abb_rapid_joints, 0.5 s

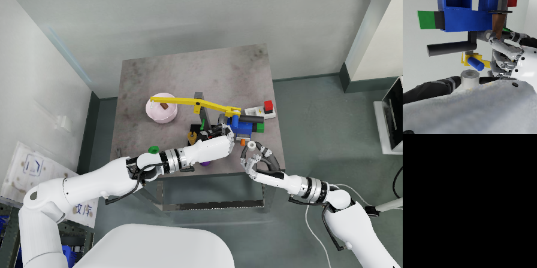R joints -36 -48 43 -87 130 39 -50, 463 -123 173, 88 47 4, -47 88 3, 21, tips -39 128 188, -45 169 207, -50 121 152, -70 125 143, -91 130 136. L joints -79 34 -82 -101 -100 -7 -1, 522 -32 134, 84 -20 -51, -25 -97 -2, 16, tips 22 102 201, 22 155 212, 33 118 159, 55 122 155, 77 127 151. Camera 123 -129 908, 44 18 -88, 9 -98 -15
T_ROB_R: MoveAbsJ [-36.1,-47.8,42.6,-87.0,129.7,39.5,-49.8], vmax, fine, tool0;
T_ROB_R: g_MoveTo 21.4;
T_ROB_R: Set_thumb [-38.5,128.3,188.3];
T_ROB_R: Set_index [-45.0,169.2,207.4];
T_ROB_R: Set_middle [-50.0,121.4,151.9];
T_ROB_R: Set_ring [-70.3,125.1,143.3];
T_ROB_R: Set_little [-91.0,130.4,135.8];
T_ROB_L: MoveAbsJ [-79.0,34.4,-81.6,-100.9,-100.4,-6.6,-0.5], vmax, fine, tool0;
T_ROB_L: g_MoveTo 15.6;
T_ROB_L: Set_thumb [21.8,102.4,201.0];
T_ROB_L: Set_index [22.3,154.7,212.3];
T_ROB_L: Set_middle [33.0,118.1,159.2];
T_ROB_L: Set_ring [54.8,121.7,154.6];
T_ROB_L: Set_little [76.7,126.8,151.0];

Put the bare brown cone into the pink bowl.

T_ROB_R: g_MoveTo 0.0;
T_ROB_R: Set_thumb [-38.6,128.1,188.4];
T_ROB_R: Set_index [-45.1,169.0,207.4];
T_ROB_L: MoveAbsJ [-84.2,34.9,-79.0,-103.4,-95.0,-12.3,-2.7], vmax, fine, tool0;
T_ROB_L: g_MoveTo 0.0;
T_ROB_L: Set_index [22.3,154.6,212.3];
